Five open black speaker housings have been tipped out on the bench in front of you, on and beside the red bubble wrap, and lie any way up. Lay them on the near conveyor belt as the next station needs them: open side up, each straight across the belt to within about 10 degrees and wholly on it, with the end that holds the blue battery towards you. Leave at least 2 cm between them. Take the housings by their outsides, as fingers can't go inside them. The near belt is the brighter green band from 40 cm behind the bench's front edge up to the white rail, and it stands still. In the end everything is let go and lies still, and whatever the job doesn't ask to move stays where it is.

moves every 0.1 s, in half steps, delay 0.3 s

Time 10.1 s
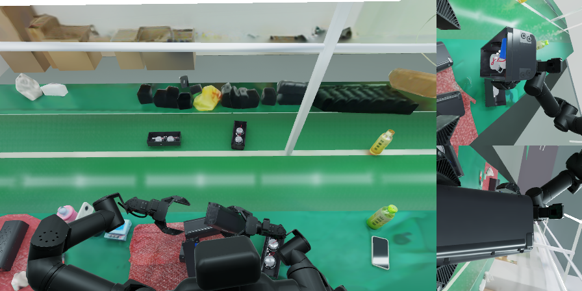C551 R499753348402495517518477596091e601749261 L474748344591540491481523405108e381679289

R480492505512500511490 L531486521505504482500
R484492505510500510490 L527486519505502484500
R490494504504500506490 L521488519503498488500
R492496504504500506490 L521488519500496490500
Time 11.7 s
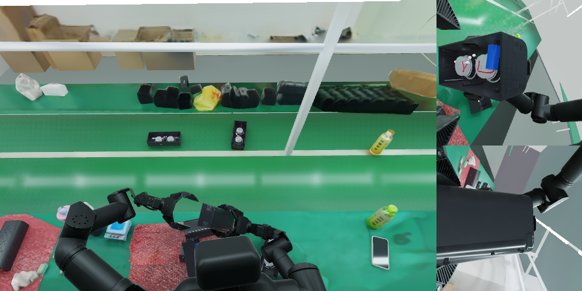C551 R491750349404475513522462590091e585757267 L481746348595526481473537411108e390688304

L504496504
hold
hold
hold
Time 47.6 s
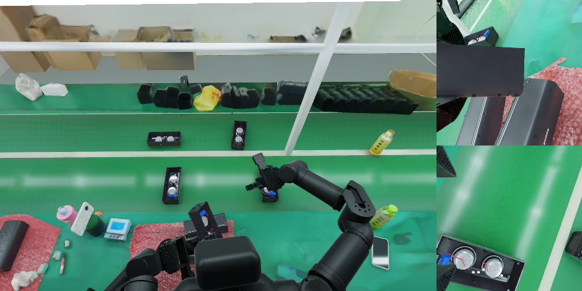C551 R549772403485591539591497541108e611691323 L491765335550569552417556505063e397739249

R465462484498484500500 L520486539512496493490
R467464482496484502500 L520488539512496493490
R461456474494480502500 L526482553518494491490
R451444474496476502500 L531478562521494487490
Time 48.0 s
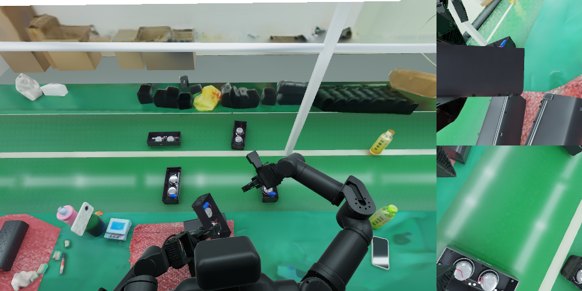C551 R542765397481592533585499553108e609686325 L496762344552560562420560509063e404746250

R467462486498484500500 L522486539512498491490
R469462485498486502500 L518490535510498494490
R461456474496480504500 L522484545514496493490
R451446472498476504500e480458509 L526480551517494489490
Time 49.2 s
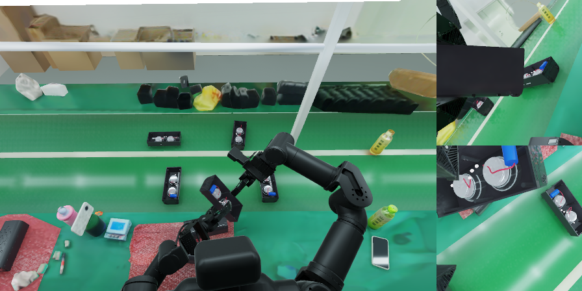C551 R520741381468594513557508582108e599672330 L508755367554532578429567521063e420755255

R471464483500484502500 L500496502
R467482484500486504500 L500496502
R463494482498486504500e484478501
R459496478498486504500e482474499
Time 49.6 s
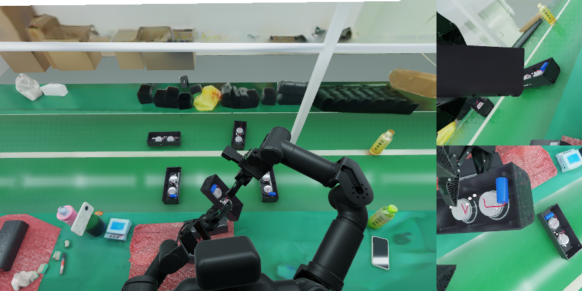C551 R513733376463593507545512588108e597665330 L508754368554532578429567521063e420755256

R474496489502490500500
R482506495502494500500
R486514499
R490518500
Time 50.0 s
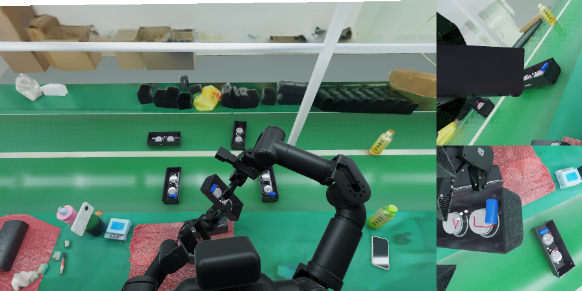C551 R507732372460592502537514592108e594662330 L508754368554532578429568521063e420755256

R492516500e496492500
R494512500e496488498
R496508500
R494508500
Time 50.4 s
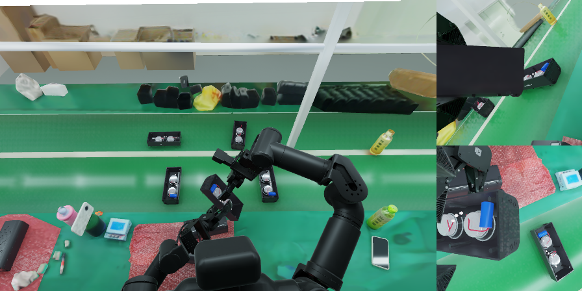C551 R504734372460592502535514593108e592662331 L508754368554532578429568521063e420755256

R494510498
R494510498
R494506498
R496502500
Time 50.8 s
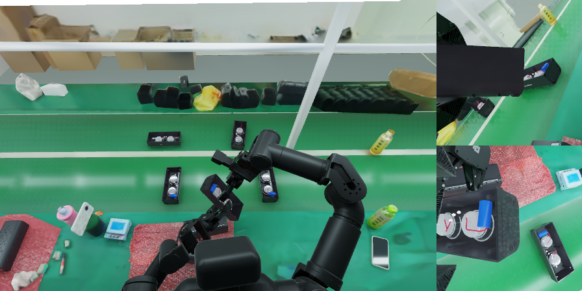C551 R504736372460592502535513593108e592661331 L508754368554531578429568521063e420755256

hold
hold
R494510502502498500500
R490520502504496500500
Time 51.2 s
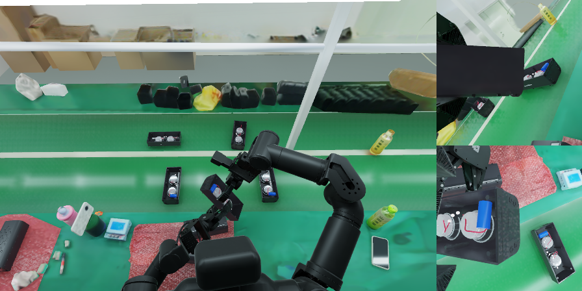C551 R503737372460592502535513593108e592662331 L508754368554531578429568521063e420755256

R490526500
R490526500
R490524500
R490524500
R490524502
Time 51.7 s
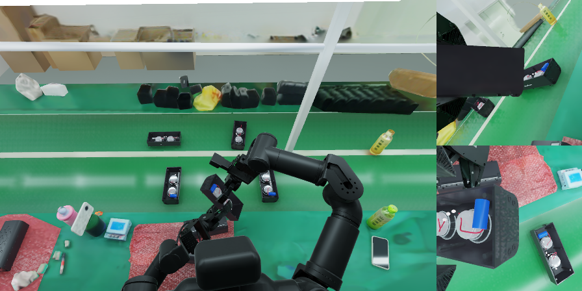C551 R501740372460592503534512593108e591663332 L508754368554531578429568521063e420755256

R490524502
R492516502
R494512502
R494512502
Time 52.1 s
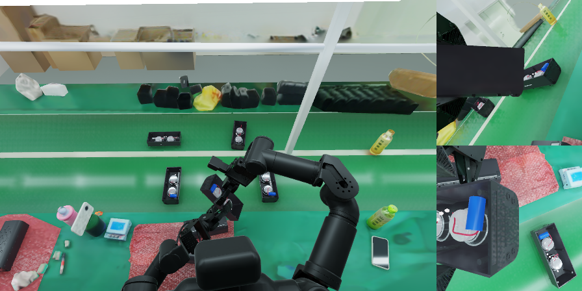C551 R500745372460592503533512594108e590666333 L508754368554531578429568521063e420755256

R496512502
R496510502
R494510502
R494510504
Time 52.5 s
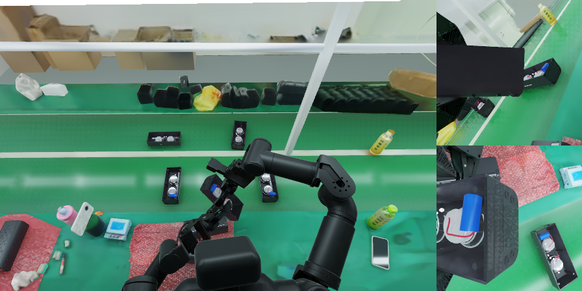C551 R498747372460592503533512593108e589667334 L508754368554531578429568521063e420755256

R496510502
R498508502
R498504502502500500460
R498500502502498500460
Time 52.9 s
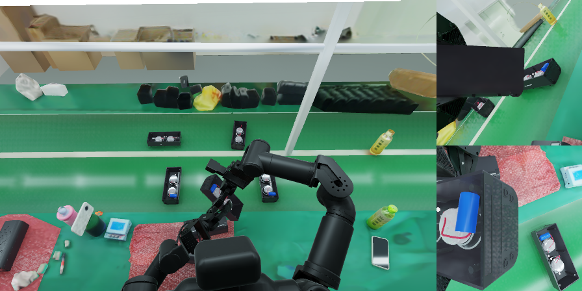C551 R498749372460592503533512593108e588668335 L508754368554531578429568521063e420755256

R498500500500498500460
R500500500500500500460
R500500498500500500460
R500500498500500500460
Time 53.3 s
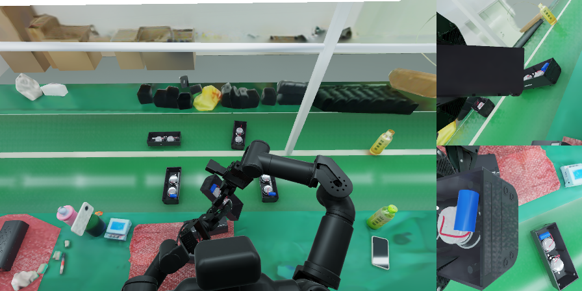C551 R497750373460592503533511594092e588668335 L508754368554531578430568521063e420755256

hold
hold
hold
hold
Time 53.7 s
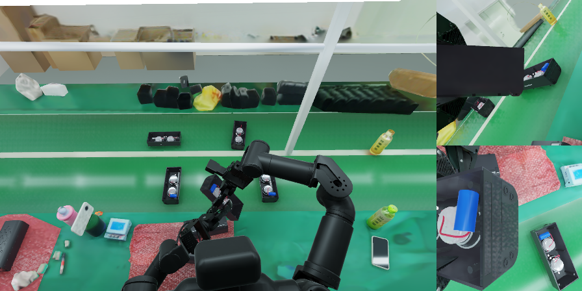C551 R497750373460592503533511594092e588668335 L508754368554531578430568521063e420755256

L500500500500500500538
L498500500500500500538
L498502500500500500534
R498496504 L498510500498500502516
R498496504 L498510500
R498496504 L498506500
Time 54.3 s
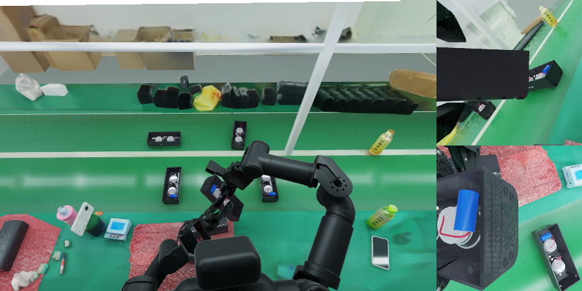C551 R498751372460592503533511594092e588668335 L509753368554530578430568522090e420755256

R498496504
hold
L490496490
L483492477
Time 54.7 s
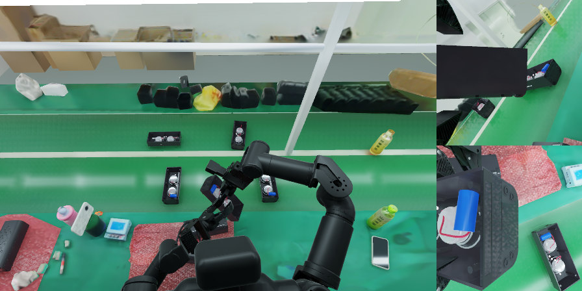C551 R497750372460592503533511594092e588668335 L508754368554531578430568522100e420755256

L479488467
L479488467
L479490471
L487494479
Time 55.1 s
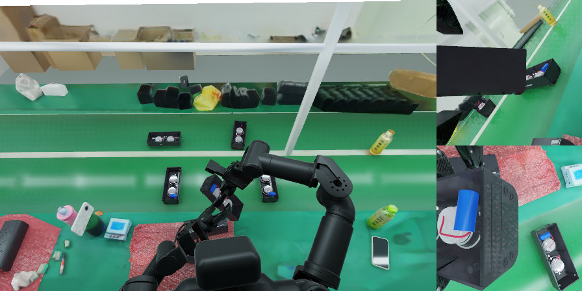C551 R497750372460592503533511594092e588668335 L506753365554531578430567522100e418754254

L491494484
L491494484
L491494486
L493496488
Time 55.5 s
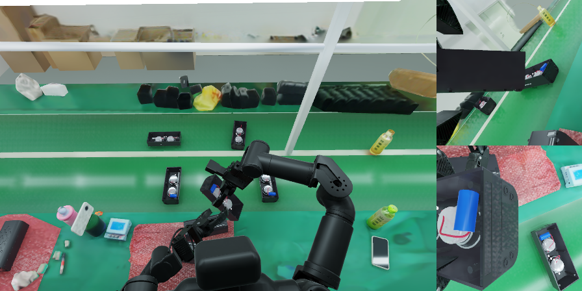C551 R497750372460592503533511594092e588668335 L503751361554532578429567522100e414752249

L494496490
L494496490
L496494490
L496496492
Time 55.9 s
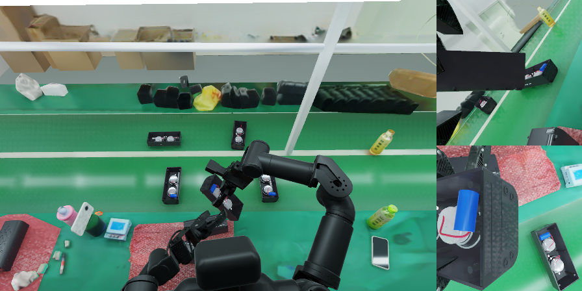C551 R497750372460592503533511594092e588668335 L501750358554532578429567522100e412750247

L496496492
L498498496
hold
hold
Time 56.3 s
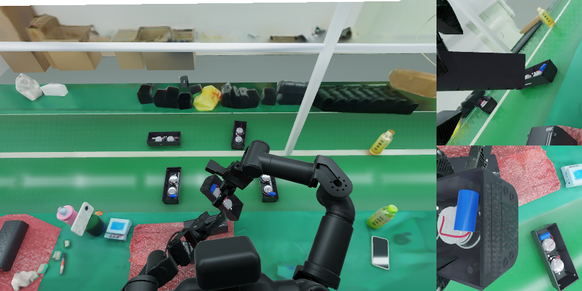C551 R497750372460592503533511594092e588668335 L500749357554532578429567522100e410749245

hold
R501500520 L498506500500502506508
R502500542 L494514500499504512508
R511512559506492496490 L490520502499508520506
R519522561512482495490 L488526503499512526500
R524532549514476493490 L484528507501514532500
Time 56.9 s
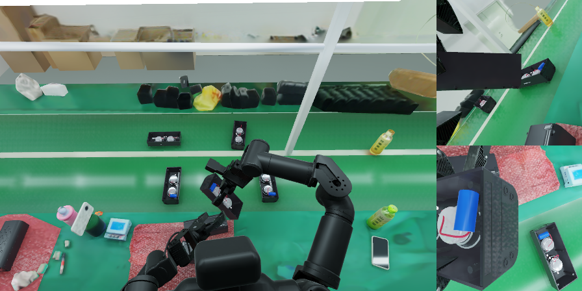C551 R497750375460592503533511594092e587668335 L500750356554533577428566522103e409748246

R528538537516472491490 L482532509500516534500
R529540523517470489490 L484532507499518532500
R529538517517470487490 L484534507499518532500
R529536517517470487490 L484534507499520532500
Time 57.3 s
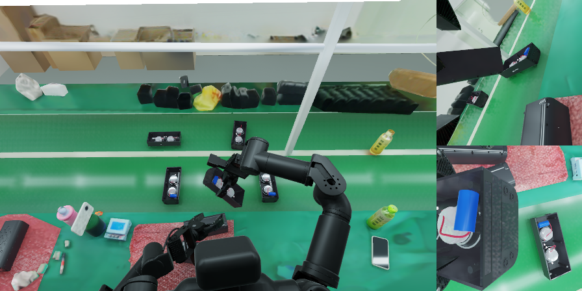C551 R500753387462592507519501598092e585669336 L497756356553545572419551528107e404746254

R529536515517470489490 L486534507499522530500
R531538515517472489490 L484532509499522530500
R531538515515472487490 L484534507499524528500
R531538515515470487490 L484532507499524528500
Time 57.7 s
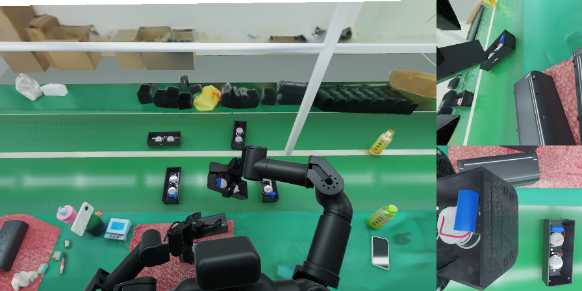C551 R505760392468594511496487599092e586669336 L494764357551558563414533540107e400742266

R531538517515470487490 L484534507497524528500
R533538516513470487490 L486532507497526526500
R533536520515470485490 L486532507497528524500
R531536519515470485490 L486534507497528524500
